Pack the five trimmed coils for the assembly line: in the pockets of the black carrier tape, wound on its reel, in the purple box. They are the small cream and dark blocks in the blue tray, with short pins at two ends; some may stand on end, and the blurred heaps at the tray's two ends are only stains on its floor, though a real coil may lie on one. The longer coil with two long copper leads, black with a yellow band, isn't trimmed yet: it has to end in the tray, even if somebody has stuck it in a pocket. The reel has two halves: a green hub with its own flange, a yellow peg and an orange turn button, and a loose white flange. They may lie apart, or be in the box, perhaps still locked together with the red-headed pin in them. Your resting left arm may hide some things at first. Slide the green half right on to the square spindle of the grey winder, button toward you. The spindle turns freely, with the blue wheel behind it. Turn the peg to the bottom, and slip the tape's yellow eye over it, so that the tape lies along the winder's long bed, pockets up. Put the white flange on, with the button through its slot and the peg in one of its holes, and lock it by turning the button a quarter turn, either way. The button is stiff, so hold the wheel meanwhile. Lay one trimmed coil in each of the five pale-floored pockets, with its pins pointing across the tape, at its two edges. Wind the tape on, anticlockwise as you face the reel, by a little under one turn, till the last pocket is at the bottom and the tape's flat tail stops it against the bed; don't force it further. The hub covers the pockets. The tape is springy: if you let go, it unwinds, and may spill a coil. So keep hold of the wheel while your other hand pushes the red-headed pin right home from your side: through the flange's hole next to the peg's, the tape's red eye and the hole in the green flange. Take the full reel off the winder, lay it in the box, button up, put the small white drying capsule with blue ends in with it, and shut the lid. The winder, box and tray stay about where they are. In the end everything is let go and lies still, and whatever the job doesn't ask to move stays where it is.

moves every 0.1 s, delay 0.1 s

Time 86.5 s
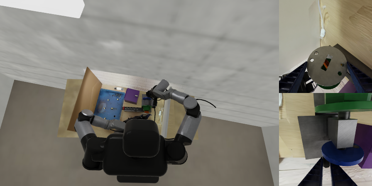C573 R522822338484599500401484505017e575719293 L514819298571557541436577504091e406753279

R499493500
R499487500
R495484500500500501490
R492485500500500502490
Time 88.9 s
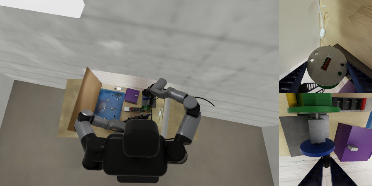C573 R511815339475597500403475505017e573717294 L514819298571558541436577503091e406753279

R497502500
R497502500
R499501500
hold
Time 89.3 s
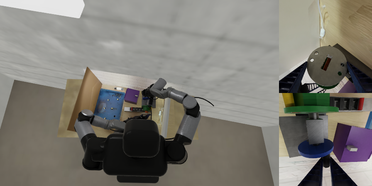C573 R511815339475597500403475505017e573718294 L514819298571558541436577503091e406753279

hold
hold
L500500502501500498490
L499500505501500496490
L498501506500499495490
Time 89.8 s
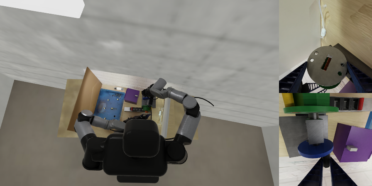C573 R511815339475597500403475505017e573718294 L514819299573555541438578504091e405754278

L499501505
L499501504
L500499505
L501499507
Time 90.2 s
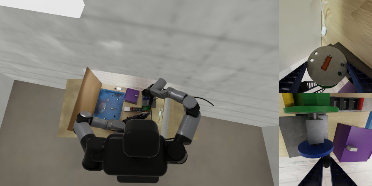C573 R511815339475597500403475505017e573718294 L514819300574553541440580504091e404754277

L501499506
L500500506501498500490
L500500507502497500490
L500500507502497500490
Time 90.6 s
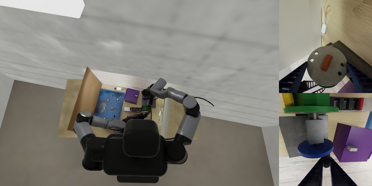C573 R511815339475597500403475505017e573718294 L514819303573553543440580503091e404755277

L500500505
L500499505501498500490
L500499506502498500490
L500499508502497500490
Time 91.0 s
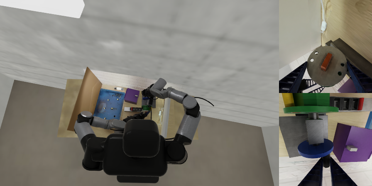C573 R511815339475597500403475505017e573718294 L514819304572552546440580503091e405756277

L500499506
L500499506
L499499507501499500490
L498498509
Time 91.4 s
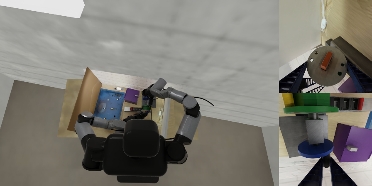C573 R511815339475597500403475505017e573718294 L514819306571552547440580503091e405756277

L498498508
L499498506
L499498506
L498498506
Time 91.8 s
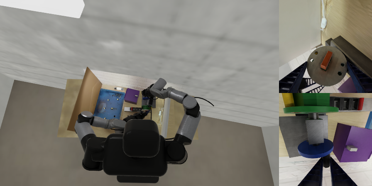C573 R511815339475597500403475505017e573718294 L514819306571552547440580503091e406756277

L498498506
L499498506
L499498506
L498498506
L498498506
L499498506502498500514
L499498506502498500513
L499498506501499500511
L498499504
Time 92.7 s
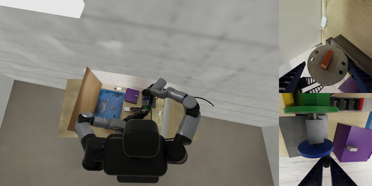C573 R511815339475597500403475505017e573718294 L514819307571551548440580503102e406756277

L498499504
L499499504
L499499504
L500500501502498502500
L501501499502498503500
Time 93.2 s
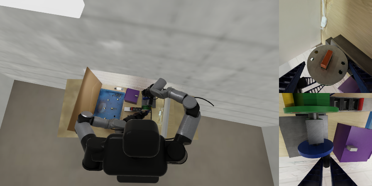C573 R511815339475597500403475505017e573718294 L514819307570552549439579503102e406756277

L502501497502498502500
L503501496502498502500
L504501494
L504502493501499502500
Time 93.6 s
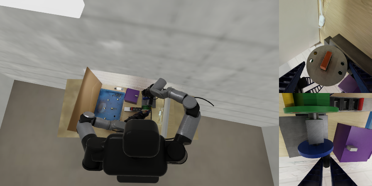C573 R511815339475597500403475505017e573718294 L515820306567553553437577503102e409758276

L503501495
L503500496
L501500498
L501500498
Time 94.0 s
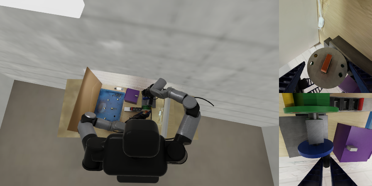C573 R511815339475597500403475505017e573718294 L515820305566553554435576504102e410760276

L501500498
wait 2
R499501500500500501490
R498502500
R498503500
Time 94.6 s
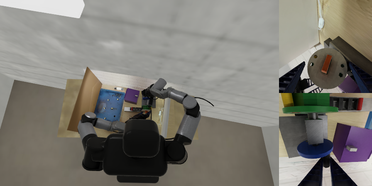C573 R510816339474597501403474505017e573718294 L515820305566553553436576504102e410760276

R498503500
R498503500500500501490
R498503500
R499503500
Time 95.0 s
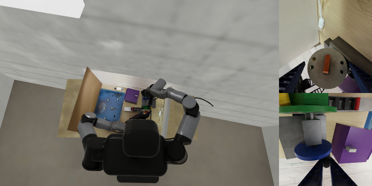C573 R509817339473596501404473505017e572719294 L515820305566553553436576504102e410760276

R499503500
R499503500
R499502500
hold
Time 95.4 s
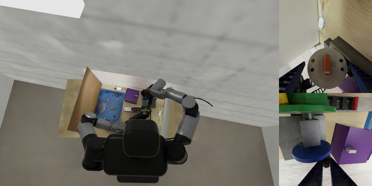C573 R508818339473596501404473505017e572719294 L515820305566553553436576504102e410760276

hold
hold
hold
L500500500500500500460
L500500500500500500460
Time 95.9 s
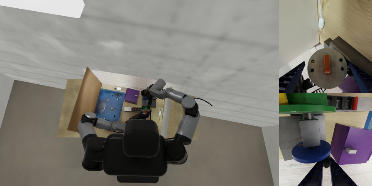C573 R508818339473596501404473505017e572720294 L515820305566553553436576504089e410760276

L500500500500500500460
L500500500500500500460
L500500500500500500460
L500500500500500500460
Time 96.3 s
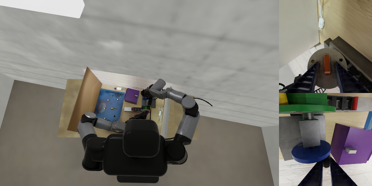C573 R508818339473596501404473505017e572720294 L515820305566553553436576504025e410760276

L500500500500500500475
L500500500500500500490
L500500500500500500490
L500500500500500500490
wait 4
R505496500
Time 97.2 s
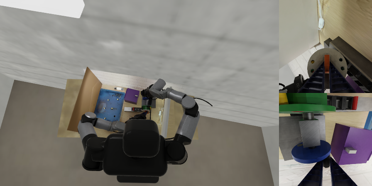C573 R508818339473596501404473505017e572719294 L515820305566553553436576504011e410760276

R510491500500500498490
R513492500
R512495500500500497490
R511497500
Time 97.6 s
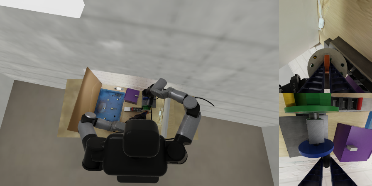C573 R512815339475597500403475505017e573717294 L515820305566553553436576504011e410760276

R510498500500500498490
R509500500500500498490
R508501500
R508502500500500498490
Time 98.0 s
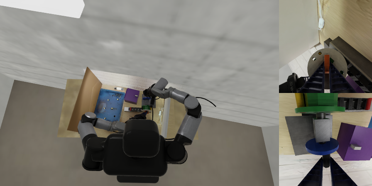C573 R515814339477597500403477505017e575716293 L515820305566553553436576504011e410760276

R508502500
R507502500500500498490
R506502500
R503502500
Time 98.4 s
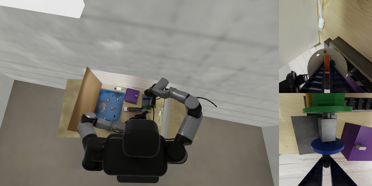C573 R518815339480598500402480505017e575716293 L515820305566553553436576503011e410760276

R502502500
R502502500500500499490
R501502500
R500501500
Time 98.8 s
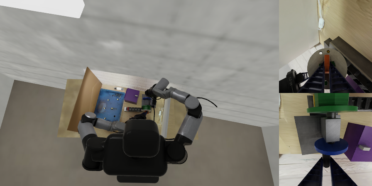C573 R519816339482598500402482505017e575716293 L515820305566553553436576503011e410760276

R500501500
R501502500
R501502500
R501502500500500500490
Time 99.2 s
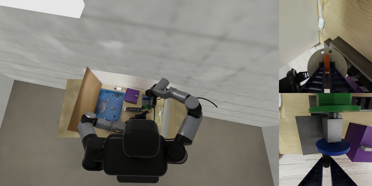C573 R520816339482598500402482505017e575716293 L515820305566553553436576503011e410760276

R501502500
R502502500
R503503500500500499490
R502503500
R502503500
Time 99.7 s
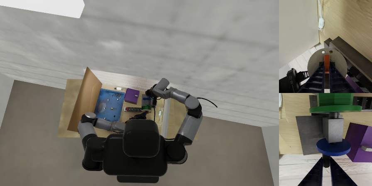C573 R520816339482598500402482505017e575716293 L515820305566553553436576504011e410760276

R502503500
R502503500
R502503500
R502503500
R502503500
R502503500
R502503500
R502503500 L500499500500500500522
R502503500 L500499500500500500522
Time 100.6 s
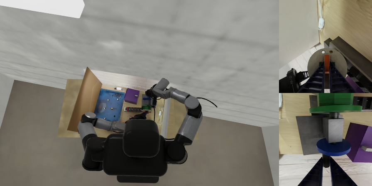C573 R521817339483598500402483505017e575716293 L515820305566553553436576503015e410760276

L500500500500500500516
hold
L487491491498500500500
L475481480497500501500
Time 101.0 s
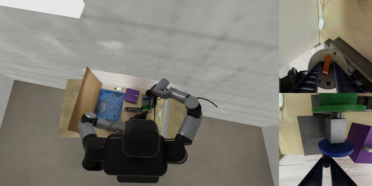C573 R521817339483599500402483505017e575716293 L514819303566554552436576503031e408758276

L473484485492498504500
L479491493486496505500
L478493504486493506500
L476496505486492507500
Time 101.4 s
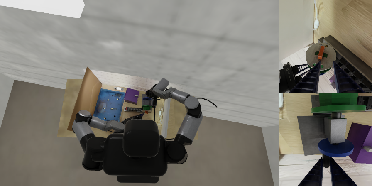C573 R521817339483599500402483505017e575716293 L503816299558568545430570485031e402750279

L471499504486491507500
L467500504487490507500
L464504502488489507500
L465504502489489506500
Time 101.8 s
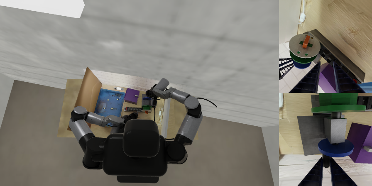C573 R521817339483599500402483505017e575716293 L489817300544582537427556462031e398741283

L474503501492493505500
L474503502493493504500
L468506500492491505500
L468506501493492505500
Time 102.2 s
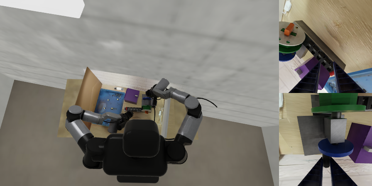C573 R521817339483599500402483505017e575716293 L477820299533589530429545446031e394735282

L469505501493492504500
L465506501492491505500
L464507501492491505500
L465506502493491505500
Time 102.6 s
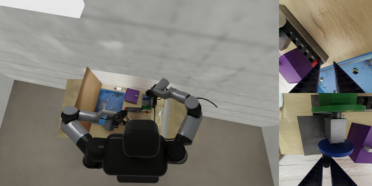C573 R521817339483599500402483505017e575716293 L464823298525594522433533433031e389729280

L463507501493490505500
L463507501493490505500
L462507500493490506500
L462507500494489506500
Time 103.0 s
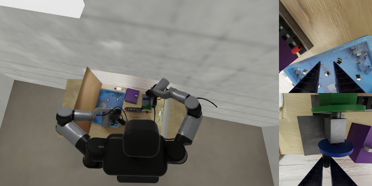C573 R521817339483599500402483505017e575716293 L449825298515598514442520421031e385724277

L463507499494489505500
L463507497493489505500
L463508496494489505500
L467507497495490505500
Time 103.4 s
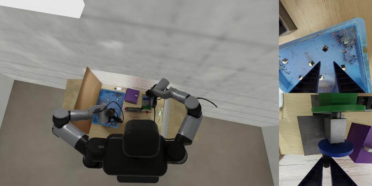C573 R521817339483599500402483505017e575716293 L435828297507600507454509412031e382720274

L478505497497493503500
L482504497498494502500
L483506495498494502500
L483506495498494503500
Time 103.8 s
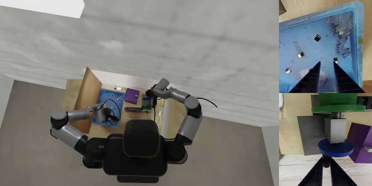C573 R521817339483599500402483505017e575716293 L427830296503600503462504407031e380719272

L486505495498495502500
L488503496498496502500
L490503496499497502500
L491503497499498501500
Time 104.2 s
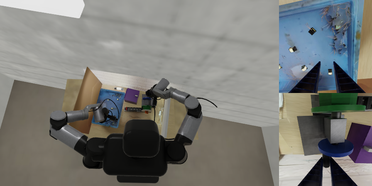C573 R521817339483599500402483505017e575716293 L424831295501600502468502405031e379719271

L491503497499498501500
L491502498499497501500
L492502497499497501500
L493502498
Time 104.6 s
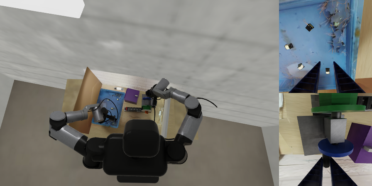C573 R521817339483599500402483505017e575716293 L421832294501600500470501404031e379719270

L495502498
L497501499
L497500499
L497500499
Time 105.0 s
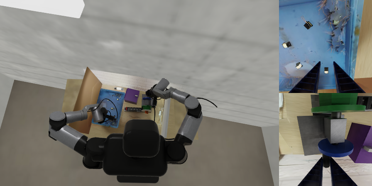C573 R521817339483599500402483505017e575716293 L420832294501600500471500404031e379719270

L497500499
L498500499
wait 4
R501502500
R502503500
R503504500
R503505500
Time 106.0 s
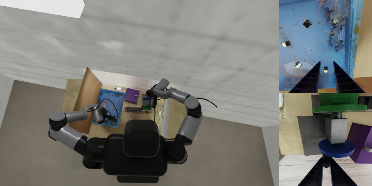C573 R521818338483598500402483505017e575717293 L420832294500600500471500404031e379718270

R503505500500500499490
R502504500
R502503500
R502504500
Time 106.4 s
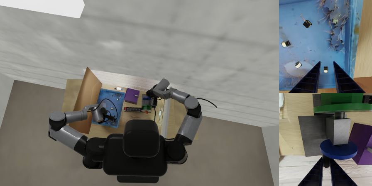C573 R522819338483599500402483505017e575717293 L420832294500600500471500404031e379718270

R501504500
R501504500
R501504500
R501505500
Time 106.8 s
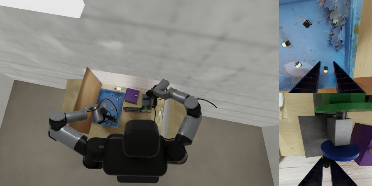C573 R522820338483599500402483505017e575718293 L420832294500600500471500404031e379718270

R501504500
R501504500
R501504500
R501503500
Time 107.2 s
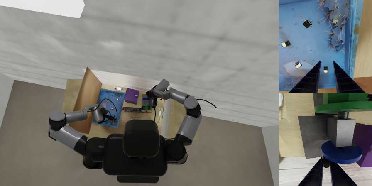C573 R522822338483599500402483505017e575719293 L420832294500600500471500404031e379718270

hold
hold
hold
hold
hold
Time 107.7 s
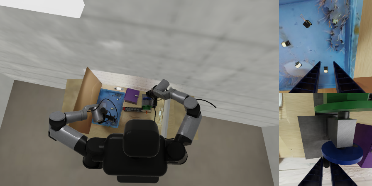C573 R522822338483599500402483505017e575719293 L420832294500600500471500404031e379718270

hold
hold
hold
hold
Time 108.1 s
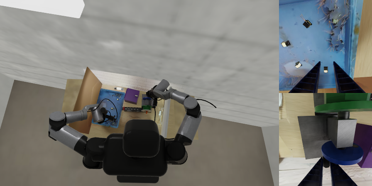C573 R522822338483599500402483505017e575719293 L420832294500600500471500404031e378718270

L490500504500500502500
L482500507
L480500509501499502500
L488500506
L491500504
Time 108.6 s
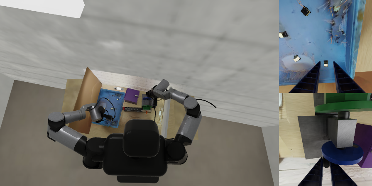C573 R522822338483599500402483505017e575719293 L414832296498600501472500404031e378717269

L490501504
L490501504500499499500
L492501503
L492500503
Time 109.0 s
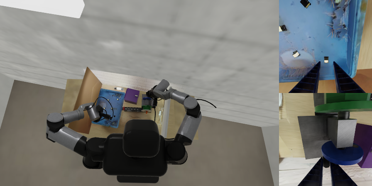C573 R522822338483599500402483505017e575719293 L410833297499600500472500404031e377716267

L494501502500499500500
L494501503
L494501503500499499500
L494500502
